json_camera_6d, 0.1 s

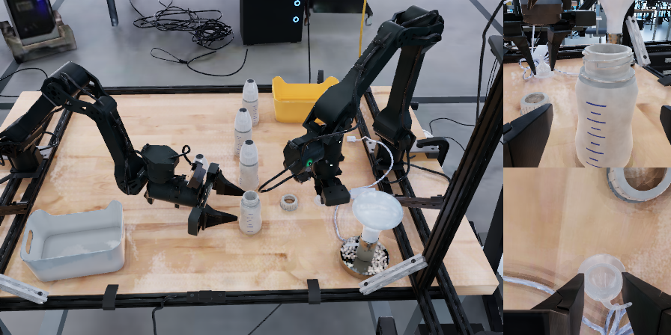R 166 67 1073, 1 73 68, -25 -66 71, 23. L -32 83 1012, 97 22 -7, -20 66 -72, 69. Camera 813, 1 -74 -68
{"right": {"position": [0.166, 0.067, 1.073], "rotation": [-0.969, 0.176, -0.173, -0.246, -0.655, 0.714], "gripper": 0.023}, "left": {"position": [-0.032, 0.083, 1.012], "rotation": [0.111, -0.720, -0.685, -0.198, 0.660, -0.725], "gripper": 0.069}}

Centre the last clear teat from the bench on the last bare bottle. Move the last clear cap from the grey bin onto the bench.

{"right": {"position": [0.166, 0.067, 1.073], "rotation": [-0.970, 0.175, -0.171, -0.245, -0.655, 0.715], "gripper": 0.015}, "left": {"position": [-0.008, 0.092, 1.013], "rotation": [0.111, -0.723, -0.681, -0.209, 0.653, -0.728], "gripper": 0.066}}
